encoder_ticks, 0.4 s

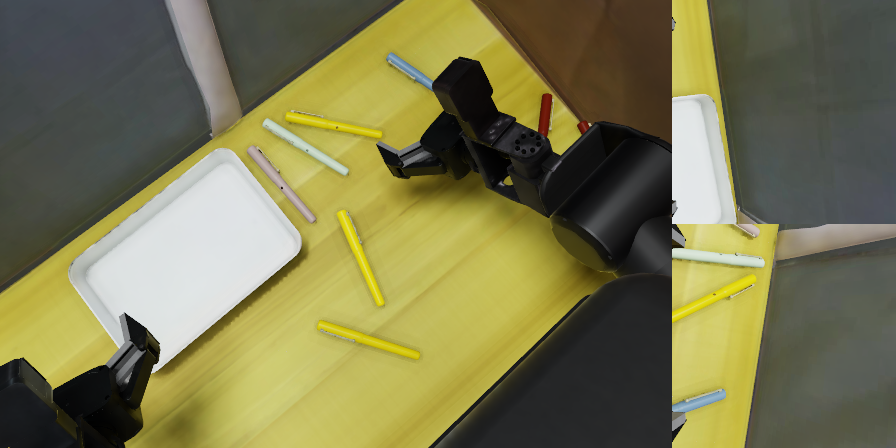R joints 32 -9 -1 -135 -5 44 4, 357 -229 101, 80 11 -58, 15 -99 3, 107. L joints 22 13 10 -161 25 79 5, 351 220 225, 79 -14 -59, -17 -99 0, 107. Camera 169 37 857, 17 -14 -98, -63 -77 0
2412,1944,2032,508,1996,2549,2094,107,2303,2193,2167,220,2328,2952,2103,107

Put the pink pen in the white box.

2355,1990,2098,510,2011,2642,2037,57,2319,2196,2192,269,2321,2920,2088,57
